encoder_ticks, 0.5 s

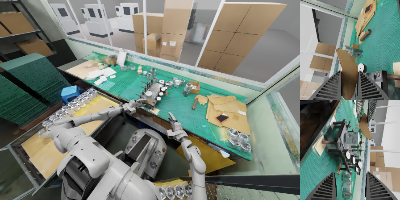R joints -112 -57 18 -121 -30 27 19, 521 -162 428, 70 66 -27, 19 19 96, 66. L joints 108 66 2 -136 19 13 -5, 557 124 431, 84 -51 -19, -29 -13 -95, 34. Camera 65 -213 1157, 56 32 -76, 49 -87 0
779,1400,2248,676,1704,2354,2269,66,3274,2799,2075,505,2267,2195,1986,34

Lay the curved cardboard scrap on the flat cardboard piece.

776,1401,2249,675,1708,2356,2268,67,3592,2646,1790,391,2168,2321,2006,22
